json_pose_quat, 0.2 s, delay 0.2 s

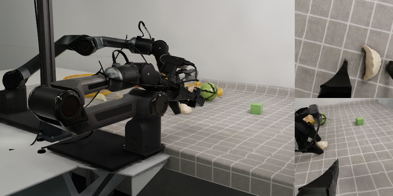R 169 -312 104, 90 -7 -43, -11 -99 -8, 100. L 343 -181 18, 13 -34 -93, -98 -20 -6, 70. Camera -721 -872 336, 76 61 -22, 62 -78 0
{"right": {"position": [0.169, -0.312, 0.104], "rotation": [0.004, -0.842, 0.070, -0.535], "gripper": 0.100}, "left": {"position": [0.343, -0.181, 0.018], "rotation": [0.092, 0.758, -0.625, 0.160], "gripper": 0.070}}

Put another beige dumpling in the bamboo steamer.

{"left": {"position": [0.340, -0.186, 0.017], "rotation": [0.093, 0.757, -0.627, 0.161], "gripper": 0.014}}
